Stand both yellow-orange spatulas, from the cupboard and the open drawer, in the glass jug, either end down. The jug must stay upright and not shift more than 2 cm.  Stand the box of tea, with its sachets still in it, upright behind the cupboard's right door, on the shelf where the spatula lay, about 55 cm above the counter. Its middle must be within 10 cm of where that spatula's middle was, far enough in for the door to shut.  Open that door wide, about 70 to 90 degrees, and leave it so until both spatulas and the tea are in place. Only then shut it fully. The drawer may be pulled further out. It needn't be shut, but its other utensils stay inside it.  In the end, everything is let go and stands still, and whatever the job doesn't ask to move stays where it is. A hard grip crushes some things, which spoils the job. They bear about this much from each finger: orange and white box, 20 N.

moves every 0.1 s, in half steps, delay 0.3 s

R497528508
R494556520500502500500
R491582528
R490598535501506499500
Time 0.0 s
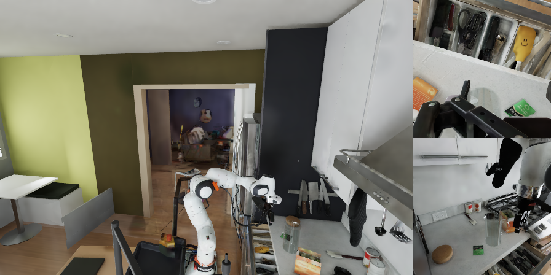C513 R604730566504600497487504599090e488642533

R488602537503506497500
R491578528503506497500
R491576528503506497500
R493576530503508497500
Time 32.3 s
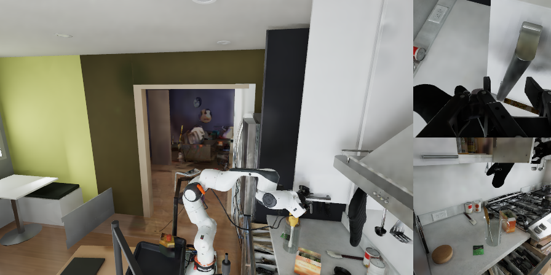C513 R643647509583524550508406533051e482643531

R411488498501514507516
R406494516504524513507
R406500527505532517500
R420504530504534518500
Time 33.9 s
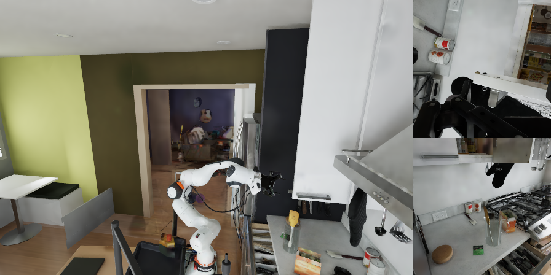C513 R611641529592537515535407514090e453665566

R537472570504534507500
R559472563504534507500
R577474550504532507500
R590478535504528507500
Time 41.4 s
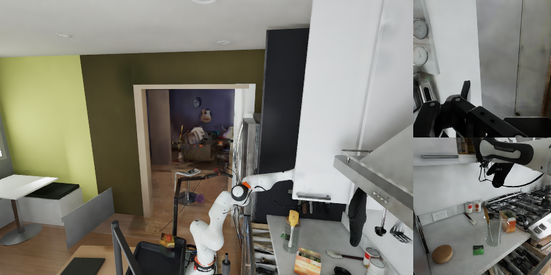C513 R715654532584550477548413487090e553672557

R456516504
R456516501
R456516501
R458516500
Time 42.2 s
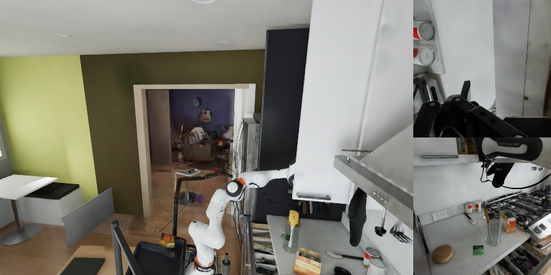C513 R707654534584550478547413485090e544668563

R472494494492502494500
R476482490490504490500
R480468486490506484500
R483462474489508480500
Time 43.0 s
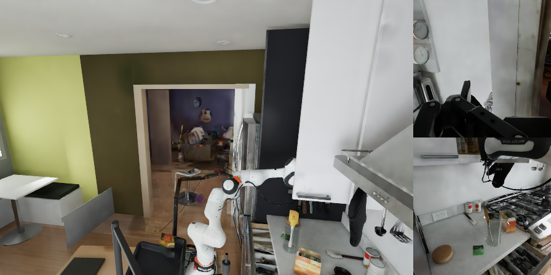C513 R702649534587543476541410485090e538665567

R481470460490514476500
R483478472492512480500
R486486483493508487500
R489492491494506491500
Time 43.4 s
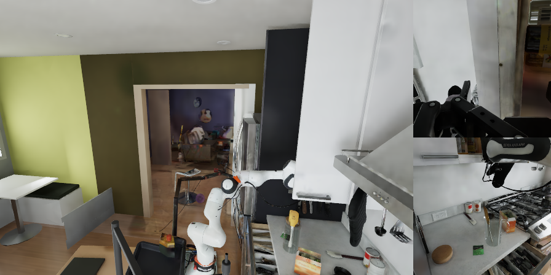C513 R701645528590533471530406486090e537665568

R487492496496506493500
R487492496496506493500
R487492496496506493500
R490496496494504494500
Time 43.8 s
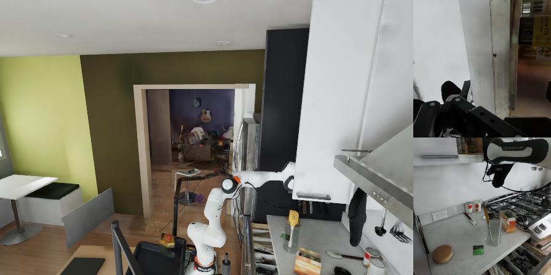C513 R701643526590529469526404486090e537666569

R494500497
R497502497
hold
hold
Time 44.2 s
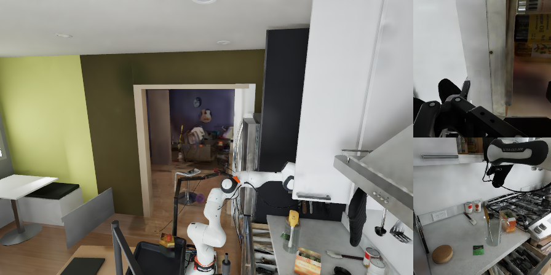C513 R700642526591526467523404487090e537666571

hold
hold
hold
hold
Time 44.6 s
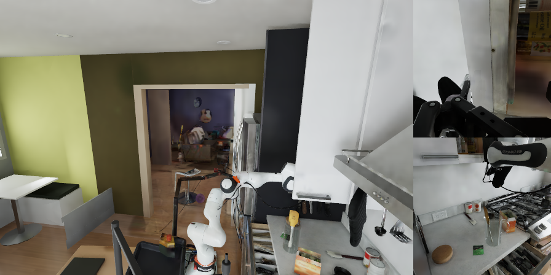C513 R699642525591525466522403488090e537667572

R501500501501498501460
R501500501501498501460
R501500501501498501460
R501500501501498501460
R501500501501498501460
R503500500501498501460
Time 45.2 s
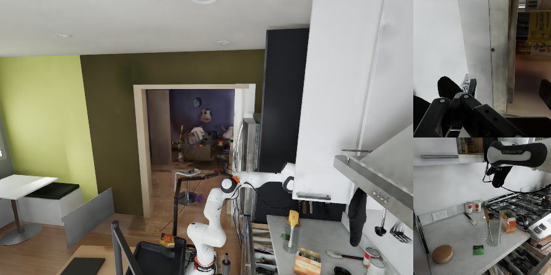C513 R699642525591525466522403488072e537667572

R504500501501498501460
R504500501501498501461
R504500501501498501470
R504500501501500501480
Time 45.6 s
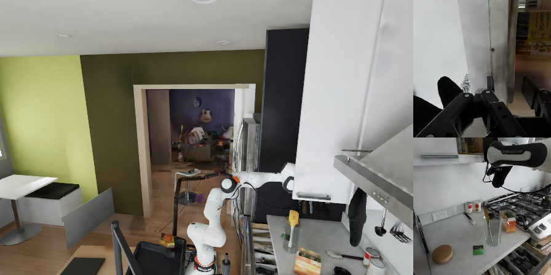C513 R699642525591525466522403488034e537667572

R504500501500500500489
R504500501499500501490
R503500500499500501490
R501500499499500501490
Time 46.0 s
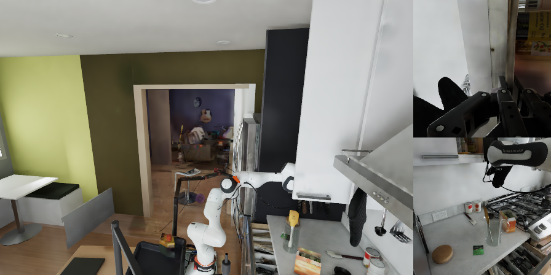C513 R699642525591525466523403488010e536667571

hold
hold
hold
hold
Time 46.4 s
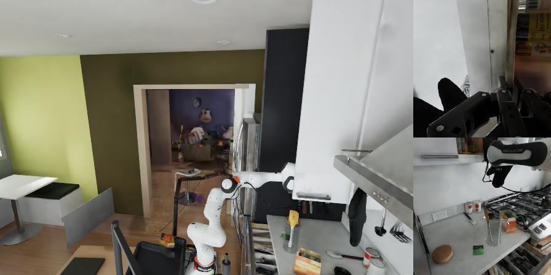C513 R700642525591526466523403488010e537667571

R492484491500506500490
R482468481499514501490
R461462480503520509490
R442458481508526514490
R424466491511528520490
R414474500514528523490
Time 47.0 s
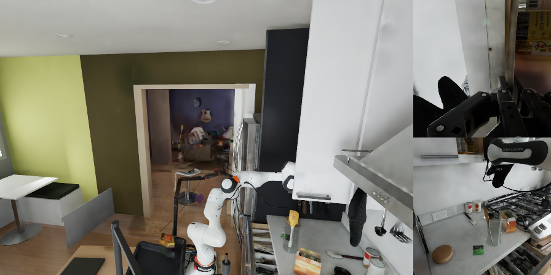C513 R699641524590528466525404487010e537667571

R402482512514522523490
R397488517514518523490
R398492519515514521490
R397496523514508520490
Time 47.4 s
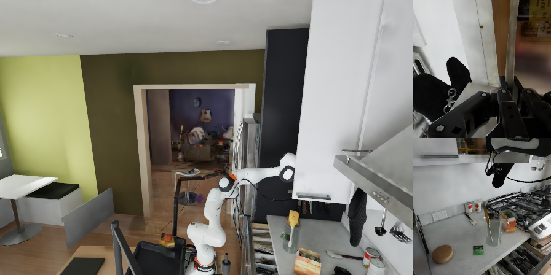C513 R690637523582541460535409478010e534666572

R395500524513502519490
R392504524513498519490
R415508516510498516490
R426516519494488514490
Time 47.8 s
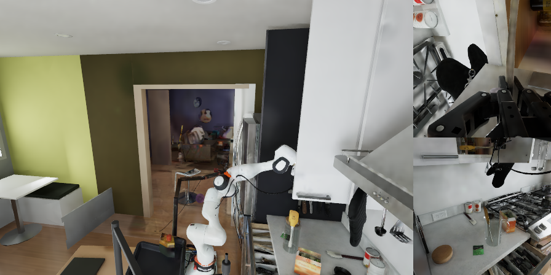C513 R677635527575552459544415472010e527663574

R433520521480478514490
R440526522469472511490
R447526523462470507490
R455522519456470501490
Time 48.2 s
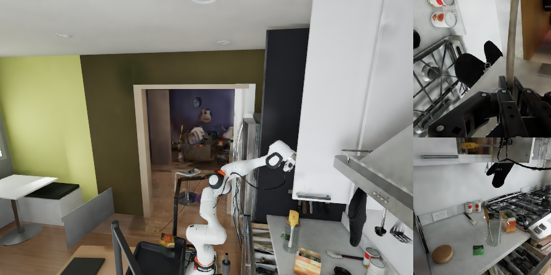C513 R666635531572559463552419472010e519660575

R457522514452472499490
R457520511451472498490
R456518509451474498490
R453516509451474498490
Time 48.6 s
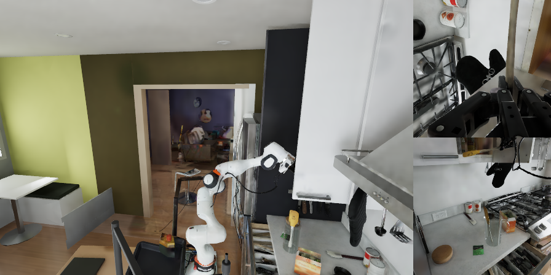C513 R661638537575558467560420495010e509660578

R452514508451472498490
R452514508451472498490
R450514509451472498490
R453516509451472498490
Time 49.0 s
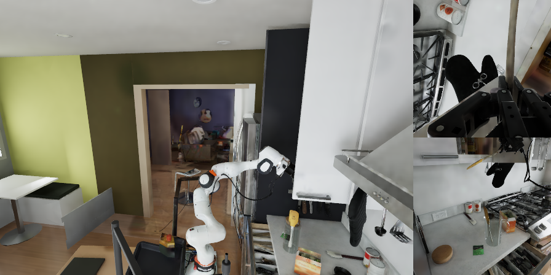C513 R658641542579552468559423522010e501661581

R457518511451474498490
R465524510448476498490
R470530510446478497490
R479536507443482497490
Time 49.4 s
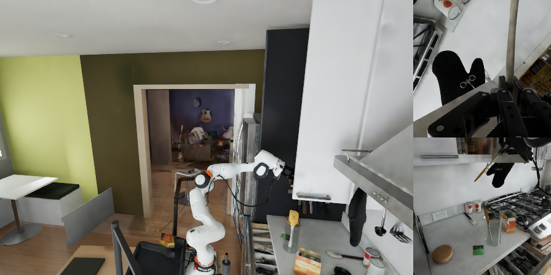C513 R654644546584546471554431548010e492661581

R486542508443484497490
R493546510442486495490
R497546511442488495490
R497546511441488494490
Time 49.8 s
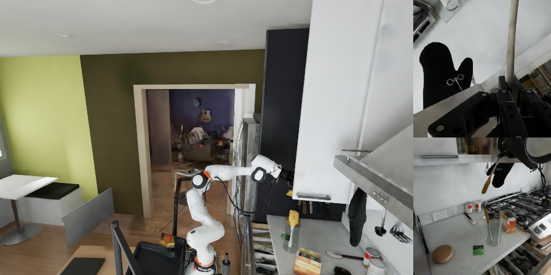C513 R653648550587540473547446570010e487661580

R497542511442490492490
R493526501456494492490
R493520496459496492490
R493512493462496493490
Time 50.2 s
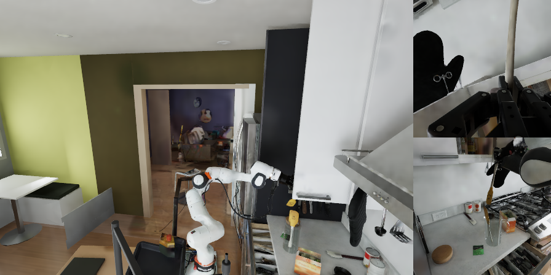C513 R656656554590533471540466585010e487662582

R494510494463496494490
R493510496468496493490
R492508494470498493490
R492506494472498491490
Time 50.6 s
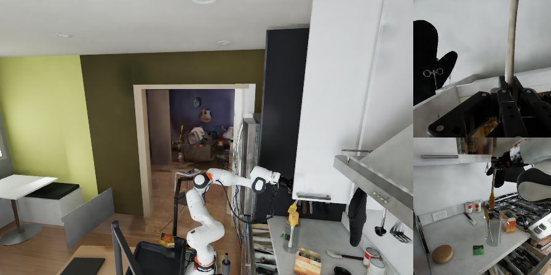C513 R657661557591528470536481591010e487664584

R492506494473498493490
R492506494473498493490
R490502493476498493490
R489496491482500493490
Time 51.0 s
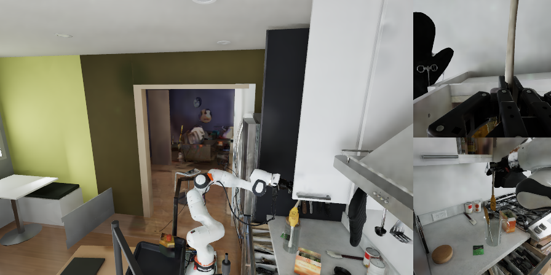C513 R658664558592525470533490594010e488664585

R486492489487502493490
R486490489489502491490
R485488490490502493490
R486490489490502493490
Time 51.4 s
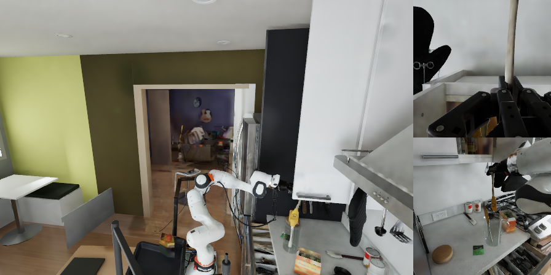C513 R659666559593523471531497595010e489665586

R487492490492502494490
R489492491493502496490
R492494494
R496494496
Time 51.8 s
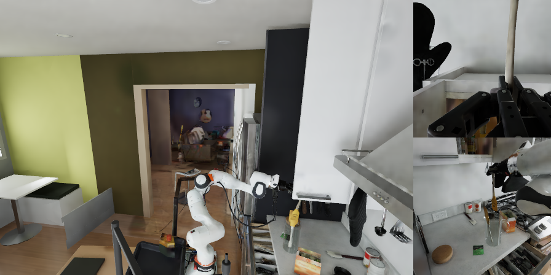C513 R658666558593520470531499595010e489666587

R497496497
hold
hold
hold
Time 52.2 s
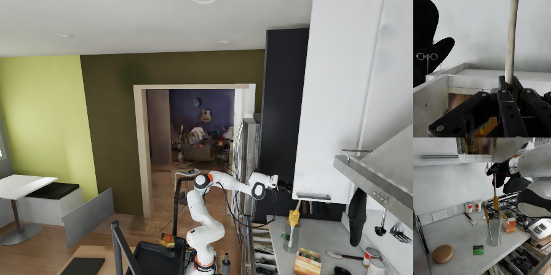C513 R657665557593518468532502595010e488668588

R501502504
R501502504
R501502504
R501502504
R501502504
R501502504
R501502504
R503502503
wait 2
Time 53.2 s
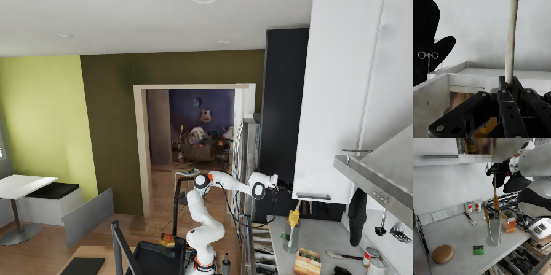C513 R657664557593517468532501595010e488668588

hold
hold
hold
hold
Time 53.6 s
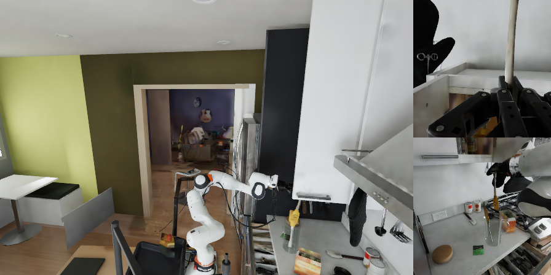C513 R657665557593518469532501595010e488667588

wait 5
R499526493501500501490
R497552486501500504490
R497580486
R496602490
R496586496
R497586494
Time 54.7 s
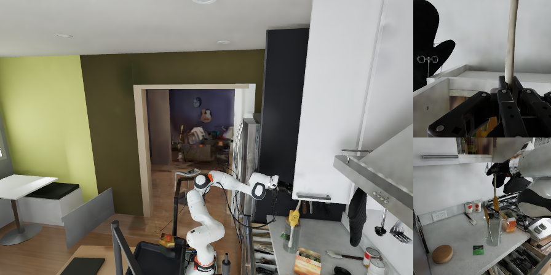C513 R657667556593520469532500595010e488667587

R497586491
R497574489500502494490
R496580484500504494490
R495584483499504493490
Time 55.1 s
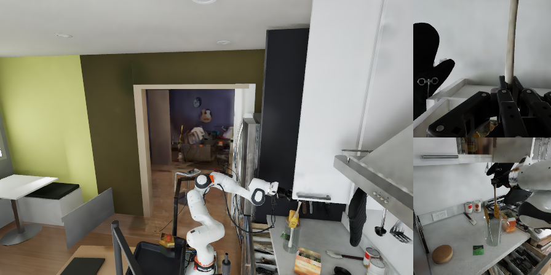C513 R657681557593522470530501595010e489667588

R495576483499504493490
R493580482497504491490
R493582479497506491490
R493572479496506490490
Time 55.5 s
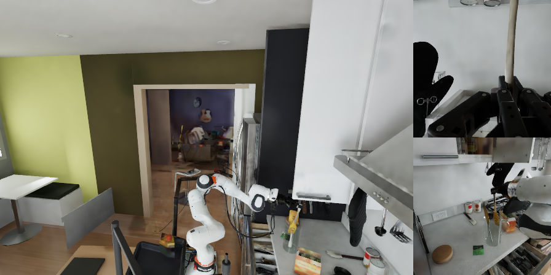C513 R657693557593524471530500596010e492669590

R493572479496506490490
R493564479496506490490
R493552479496506490490
R493544479496506490490
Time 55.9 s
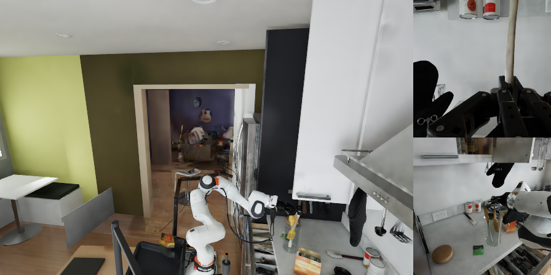C513 R657706557593525472529500596010e495672592

R493536479496504490490
R493532479496504490490
R495524477494504491490
R496520479496504493490
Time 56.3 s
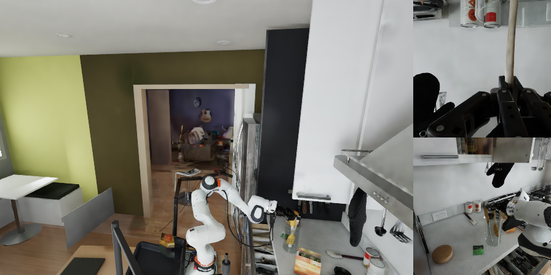C513 R656714557593524471530500595010e498676595

R495518480497504491490
R496518482497504491490e508544526
R495518480496504490490
R495520480494504491490
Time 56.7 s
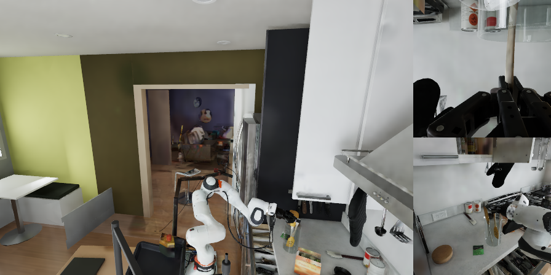C513 R656719556593524471530500595010e499678597

R496516482494504491490
R496512482493504493490
R497506483494502491490
R497502483496502493490
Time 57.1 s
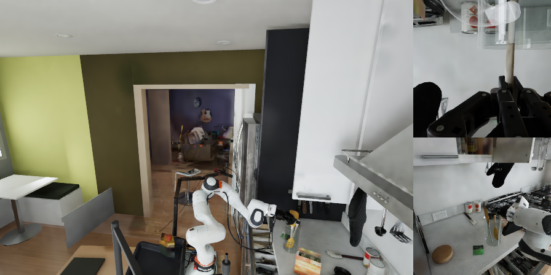C513 R656721556593524471531499595010e500680598

R497502483496502493490
R497502483494502494490
R497502483494502494490
R497502489
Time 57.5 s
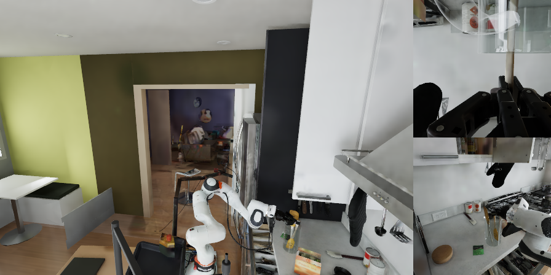C513 R656722556593523470531499595010e500682599

R497500494
hold
R500496503
R500496503
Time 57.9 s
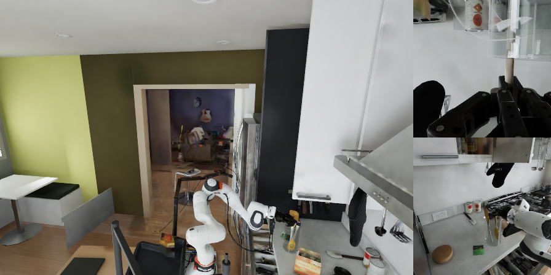C513 R656723554593521469532501595010e501684600

hold
hold
hold
R500500506
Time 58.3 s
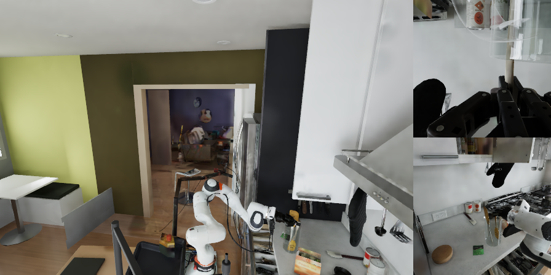C513 R656722553593519468532501595010e501686601

R500500506
R501500504
R500502503
hold
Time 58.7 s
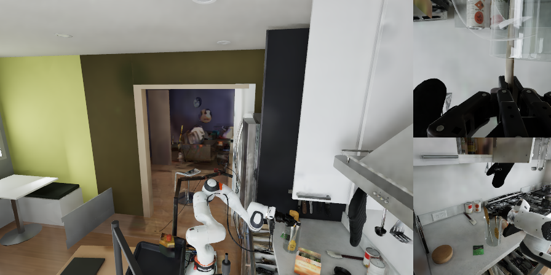C513 R656722553593519468532500595010e501686601

hold
hold
R499502499501500501540
R499502499500500503540
R499502499500500503540
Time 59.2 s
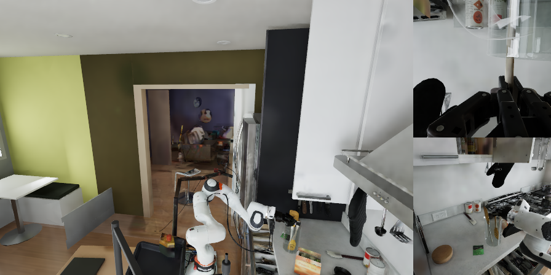C513 R656722554593519469532500595010e501686601

R499502499500500503531
R477494503501502504523
R455484505501504507513
R425476503503506509505
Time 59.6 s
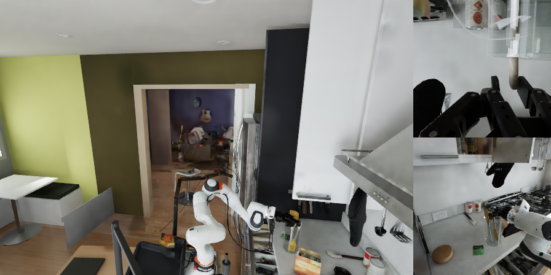C513 R656722554593520469532500595033e500685601

R404472499504508513500
R417482495504506510500
R414488481504508513500
R414492464504510513500
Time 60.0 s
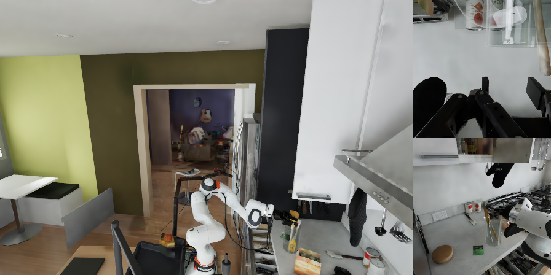C513 R651720555592522468533500595051e494683599

R420490455504510513500
R416490448504512513500
R419492448506510514500
R424492448506510511500
